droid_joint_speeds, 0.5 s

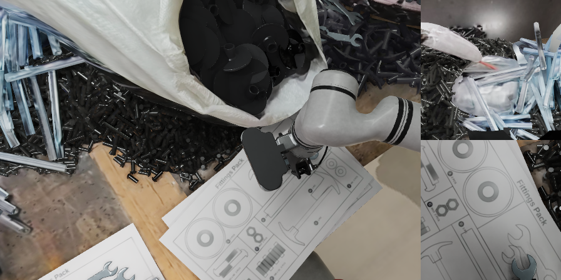R joints 23 104 -116 -92 -143 -93 142, 264 -216 49, 1 0 -100, 97 -23 1, 14. L joints -22 -117 51 74 134 59 -128, 529 317 183, 80 -23 -56, -28 -96 0, 62. Camera 176 28 931, 23 -16 -96, -57 -82 0

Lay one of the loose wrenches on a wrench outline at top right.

[0.03, 0.03, -0.07, 0.16, 0.00, 0.13, -0.16, 1.00, 0.00, 0.00, 0.00, 0.00, 0.00, 0.00, 0.00, 0.00]
